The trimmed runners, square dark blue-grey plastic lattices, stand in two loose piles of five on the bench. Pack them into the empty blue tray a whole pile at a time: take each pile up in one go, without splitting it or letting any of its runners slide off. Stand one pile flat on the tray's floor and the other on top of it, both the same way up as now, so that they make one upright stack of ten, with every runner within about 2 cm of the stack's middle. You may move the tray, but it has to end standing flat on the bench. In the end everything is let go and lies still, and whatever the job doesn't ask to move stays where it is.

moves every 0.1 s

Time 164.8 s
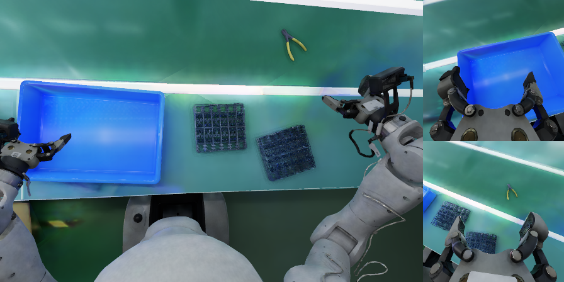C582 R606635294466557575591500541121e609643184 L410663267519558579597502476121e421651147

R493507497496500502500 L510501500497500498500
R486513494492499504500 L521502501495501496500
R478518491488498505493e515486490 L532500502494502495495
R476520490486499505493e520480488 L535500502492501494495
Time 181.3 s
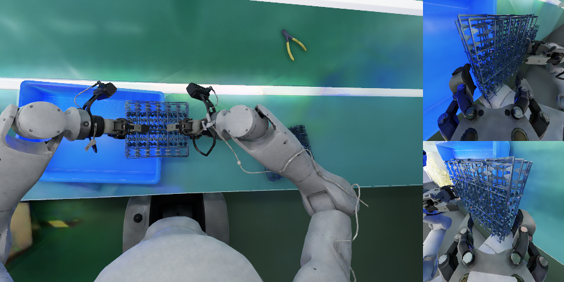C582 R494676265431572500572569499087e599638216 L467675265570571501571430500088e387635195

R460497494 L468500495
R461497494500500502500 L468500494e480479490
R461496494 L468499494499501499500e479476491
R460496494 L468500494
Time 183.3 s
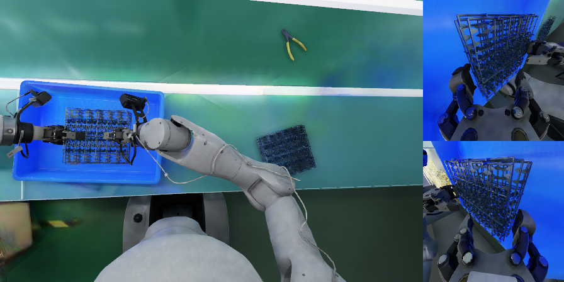C582 R447689259430572502572570496087e561648222 L420688261570571498571430498088e373616188

R492502500 L499503499
R492502499 L499503499
R493502499 L500504499
R493502499 L501504498
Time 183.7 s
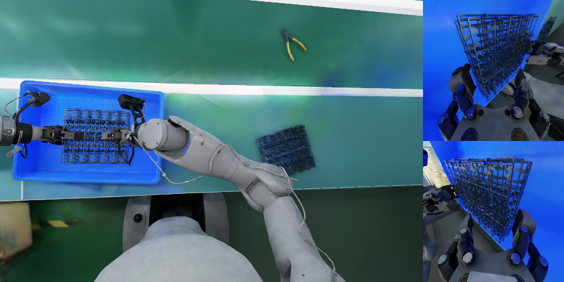C582 R445690259430572502571570496087e560648222 L419689261570571498571430498088e373616189

R495501500 L502502499e499495503
R496499500 L503500499e498495503
R496497500 L503498499
R496497500 L503498499
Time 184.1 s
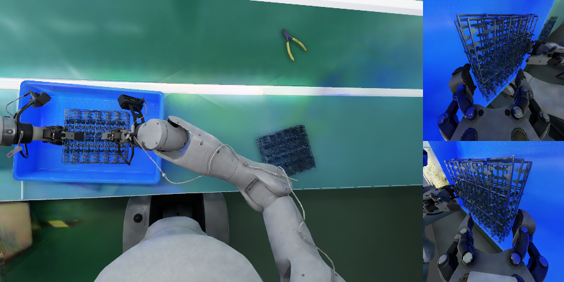C582 R445691259430572502572570496087e559648222 L419690261570572498572430498088e373615189

R496497500 L503498499
R496497500 L503498499
R496497500 L503498499
R496497500 L503498499
R496497500 L503498499
R496497500 L503498499
R496497500 L503498499
R496497500 L503498499
R496497500 L503498499
R496503500 L503505499
R496510500 L503512499
R498517500 L503518499
R498518500 L503519499
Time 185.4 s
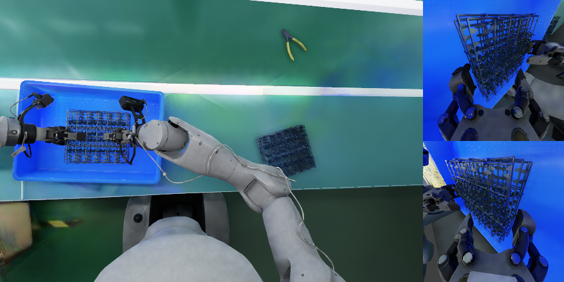C582 R445696259430571502571570497087e559649221 L418695261570571498571430498088e374618190

R498512500 L503513499
R498508500 L502508499
R498507501 L502508500e501499505
R498506500 L502507500e500498505
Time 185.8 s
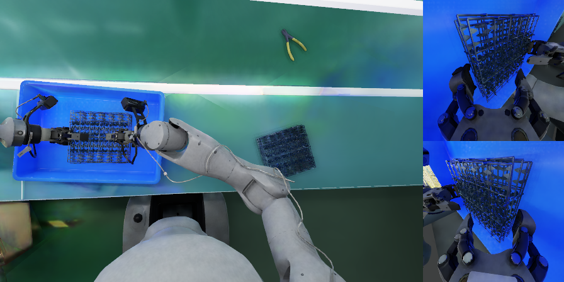C582 R445700259430571502571570497087e559650220 L419700261570571498571430498088e375619192

R498504500 L501504499
R499501501 L499501500
R502500501 L498500500
R504500501 L496500500
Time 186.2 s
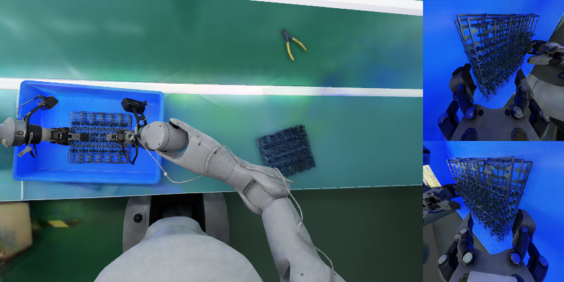C582 R445701259430571502571571497087e559650220 L418700261571571497571429498088e376619192

R506501501 L494500500
R508502501 L492500500
R509502502 L490500500
R510503502 L489500500e498493504
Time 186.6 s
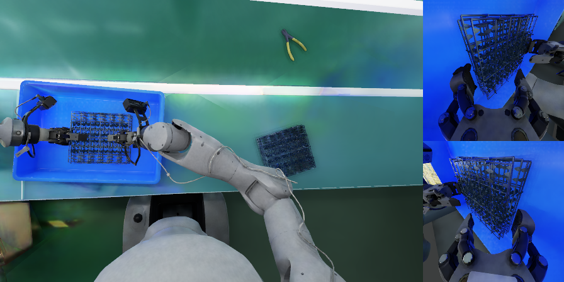C582 R447699258429570502570571498085e561650219 L417700260572570497570428497086e376619193

R510504502 L489500501e497492504
R509504502 L488501500
R507504503 L490501500
R505504503 L492501499
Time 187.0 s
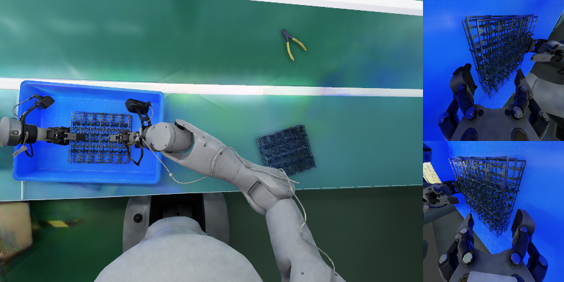C582 R448699258429570502570571498085e563650219 L416700261572570497570428497086e375618194

R504504503 L493500499
R504504503 L494500499
R504504503 L494501499
R504504503 L494501499
R502503502 L495501500
